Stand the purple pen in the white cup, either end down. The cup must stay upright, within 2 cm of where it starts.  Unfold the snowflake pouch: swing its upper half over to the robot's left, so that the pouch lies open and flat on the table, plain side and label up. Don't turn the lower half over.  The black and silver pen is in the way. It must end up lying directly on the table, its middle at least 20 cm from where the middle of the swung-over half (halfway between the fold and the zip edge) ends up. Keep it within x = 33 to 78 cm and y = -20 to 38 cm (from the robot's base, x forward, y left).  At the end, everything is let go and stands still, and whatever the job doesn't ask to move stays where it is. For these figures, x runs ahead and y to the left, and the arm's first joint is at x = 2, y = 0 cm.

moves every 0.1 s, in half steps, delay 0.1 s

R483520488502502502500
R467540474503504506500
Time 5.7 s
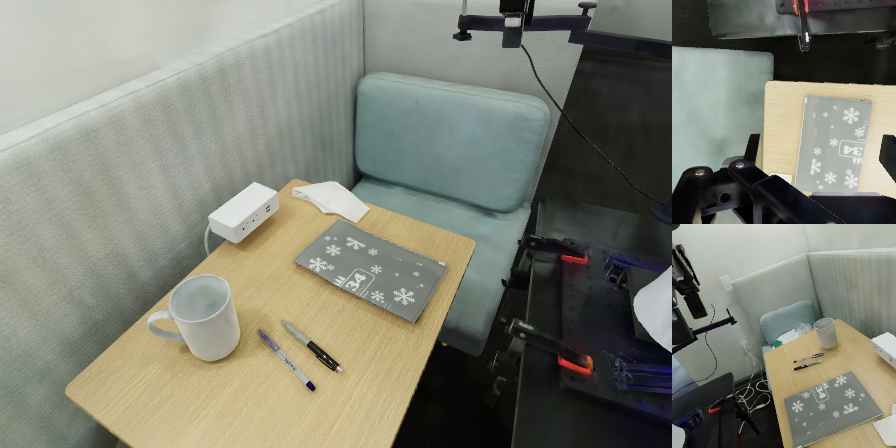C542 R563545391517598494453503412087e643455320

R450558462507506509493
R441568452507510511493
R438572450509510511494
R452554462507510509500
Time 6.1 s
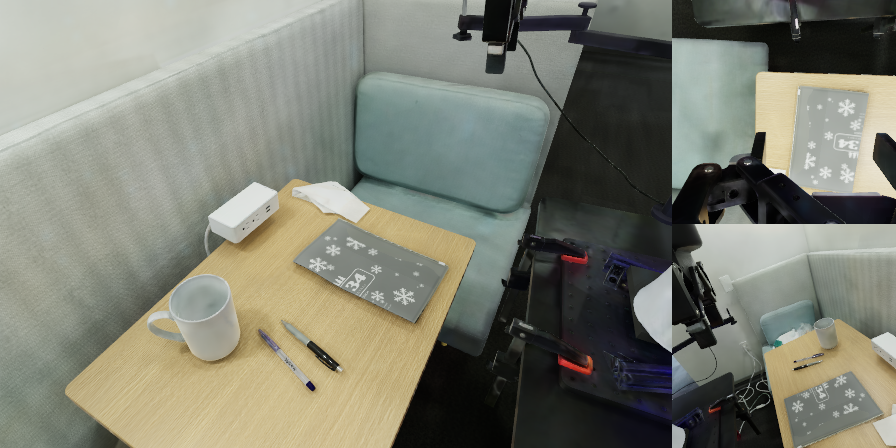C542 R557553386514599497452504412080e642455320

R454554462507510509495
R450556462507510511495
R443564457506512513495
R454552464505510511500
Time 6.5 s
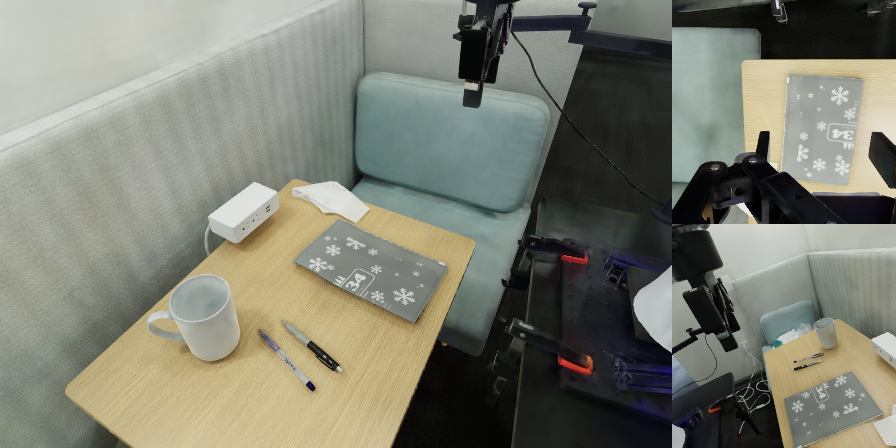C542 R551560382510599499449505414075e640454321

R452554462505510511500
R448556461505510511500
R441564456506510513500
R454552462505510509500
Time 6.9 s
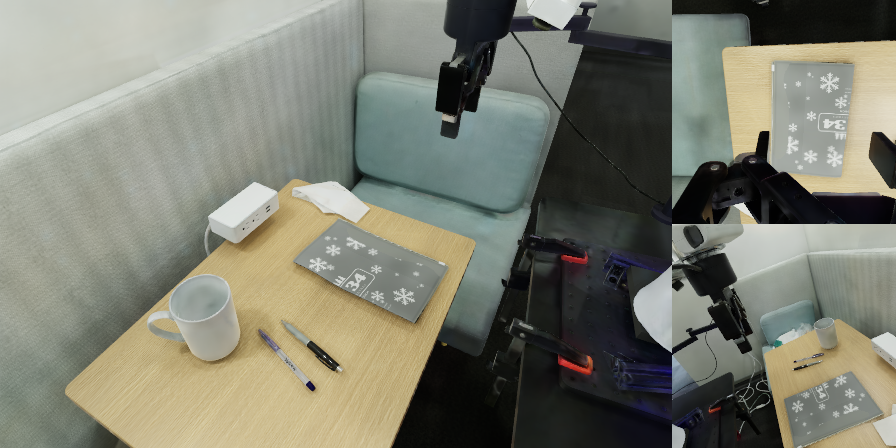C542 R543570376505600502446505416075e636453323

R452554462505510509491
R448556461505510511491
R441564456504510513493
R454554462503510508500
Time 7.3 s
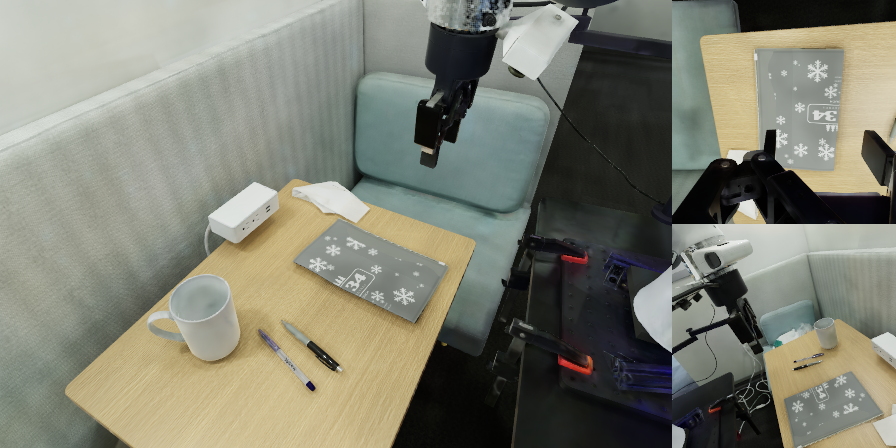C542 R536577370501600506443505418066e630452325

R455556460503510508500
R449558459503510510500
R441564456505510511500
R454554464505508509500
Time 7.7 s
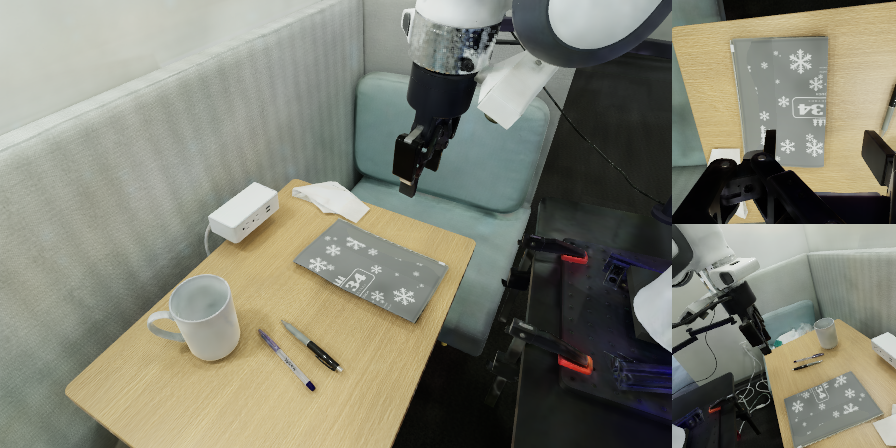C542 R531584366497600508440505420066e623451327

R454558464505508509491
R450560468507510509491
R444566465509510511493
R453554474505508507500
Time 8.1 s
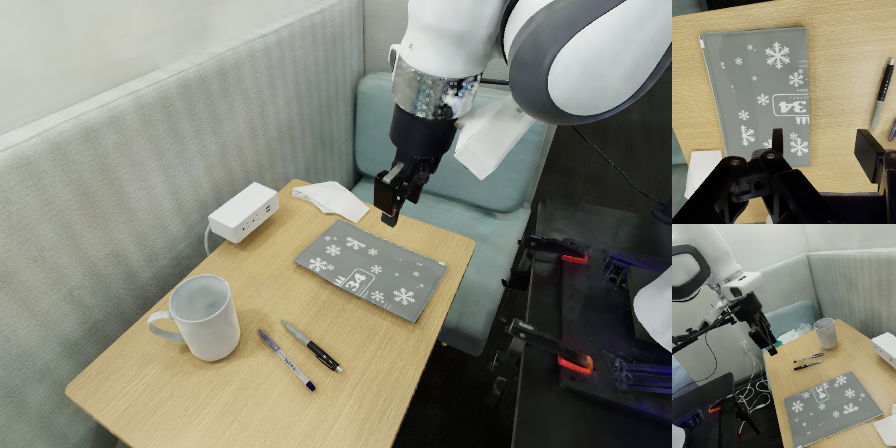C542 R523594358493599511437504422056e612451330

R449556472503508508500
R441558471505510509500
R434564466507510511500
R443554469503508508500
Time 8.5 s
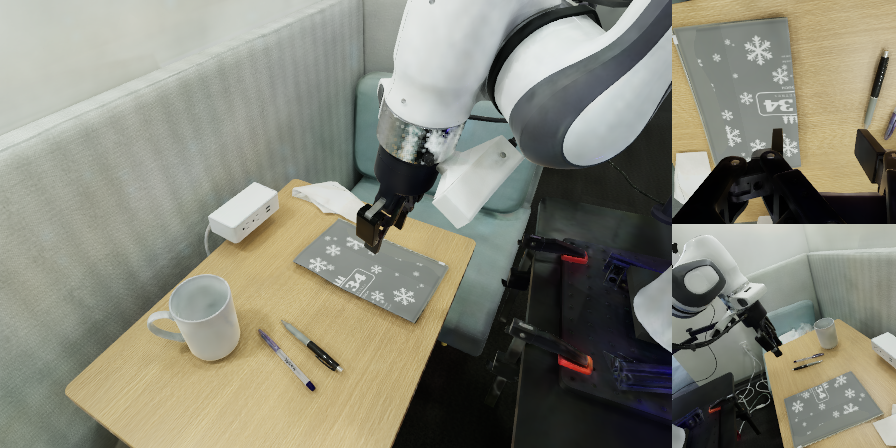C542 R518602354490598516435505425057e601453335

R442558467501508510491
R436560466501510510491
R430566461502510512493
R441556469501508510500
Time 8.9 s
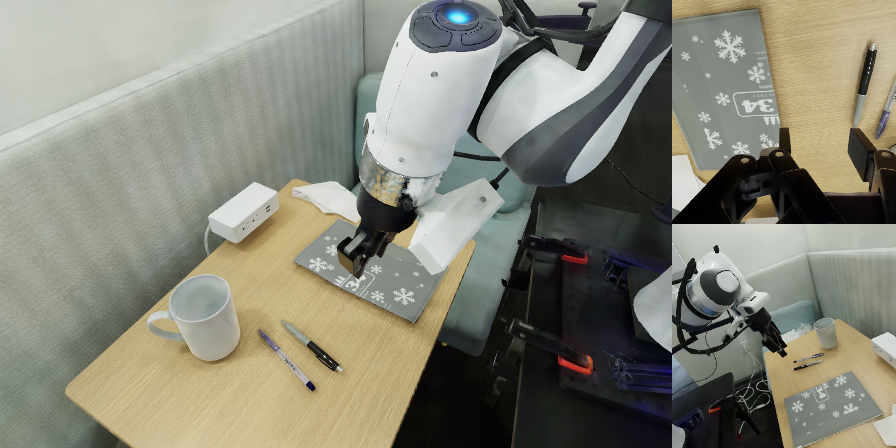C542 R511610349486597519432504427047e589457341

R442560467503508510496
R440564466505510511500
R434568464507510511495
R445556473505508507500
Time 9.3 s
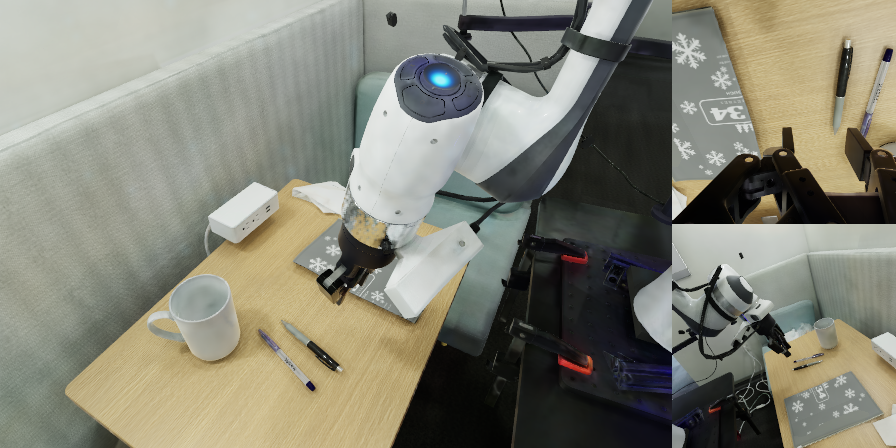C542 R505617343483596520430502429043e580463344

R441558473505508507500
R439560474507508509500
R439560474507508509500
R446554477507506509500
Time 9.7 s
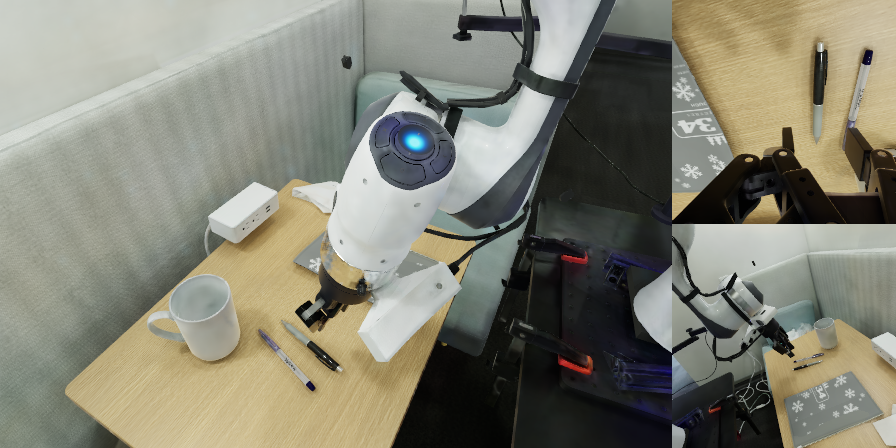C542 R498625338481596522427501431043e570469345

R452548480505504507500
R458542485505502505500
R461534489
R467528492
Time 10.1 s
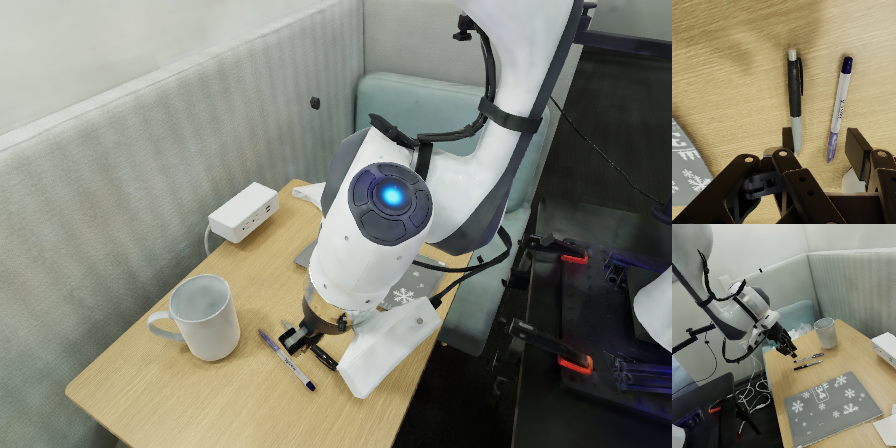C542 R492633333479595524426501433043e561476344

R470524494
R474520497
R476516497
R478514497
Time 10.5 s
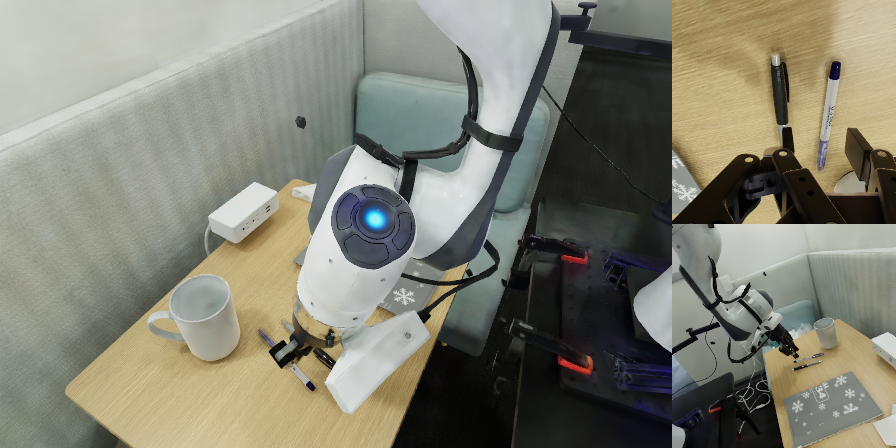C542 R489636331479595524426501433043e558480343

R478514497
R480512498
R484508500
R488504502
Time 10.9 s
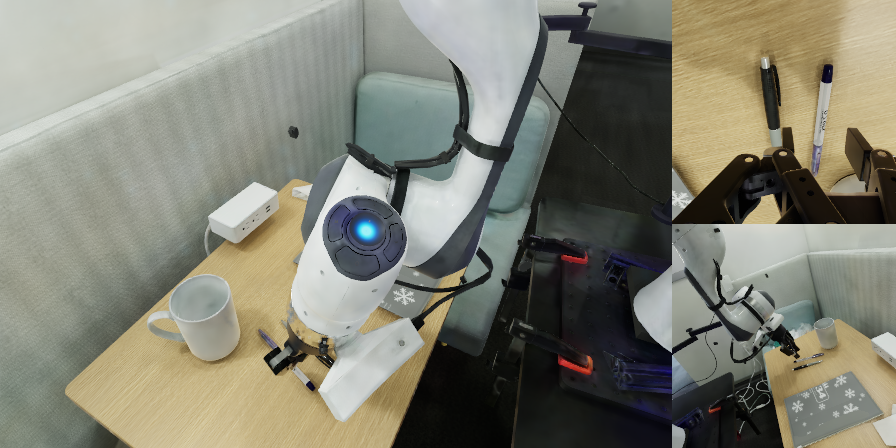C542 R488638330479595524426501433043e556482343

R489500505
R491498505503502504500
R491498505
R496500503
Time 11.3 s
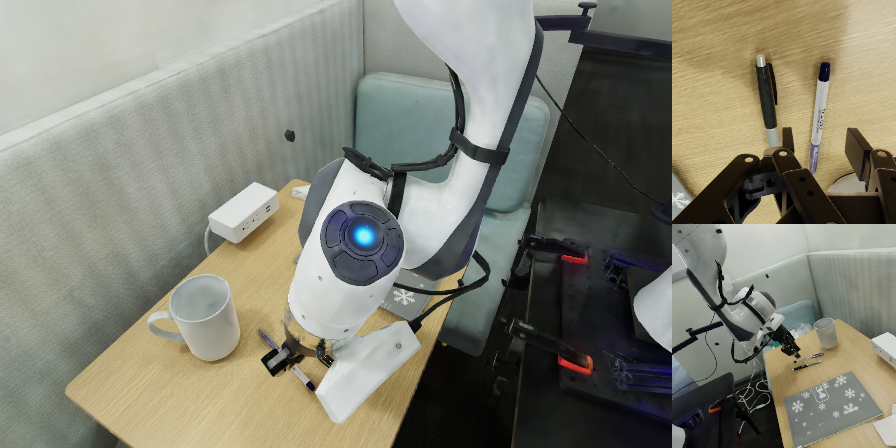C542 R487639330478594525426501433043e556483343

hold
hold
hold
hold
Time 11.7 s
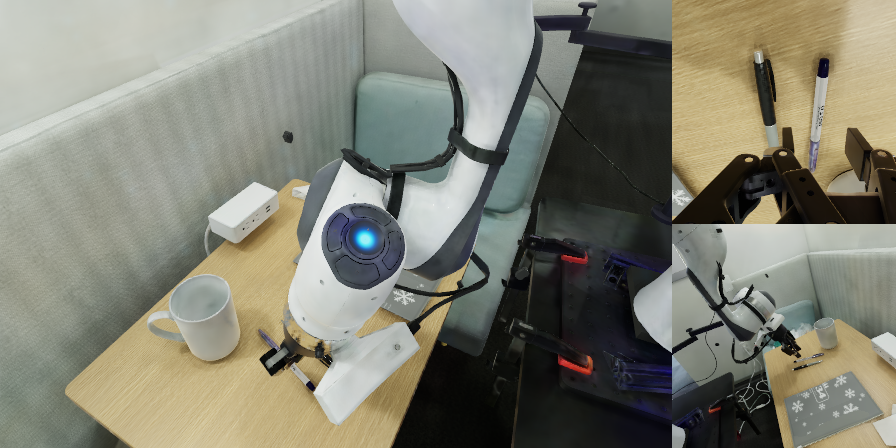C542 R486639331477594526425500434043e556483342

R500506498
R500512496
R499516494
R499520494
R497520494
R497522494
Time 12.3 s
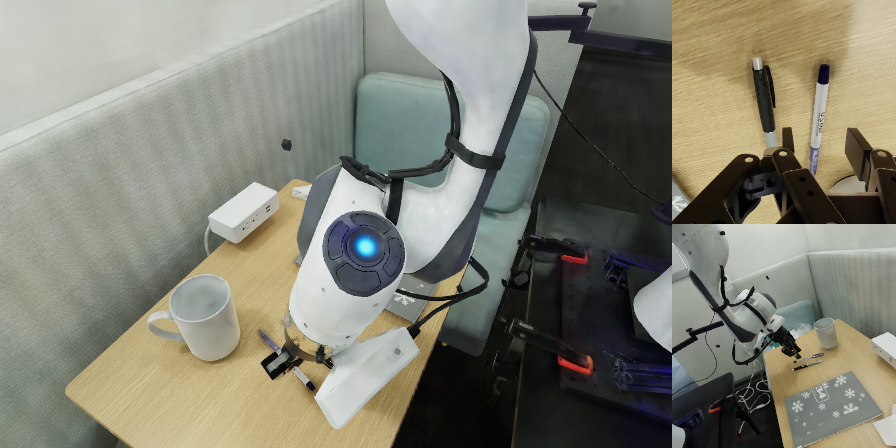C542 R486640330477594526425500434043e555484342

R497520494
R497520494500498500500
R497520494
R497520494
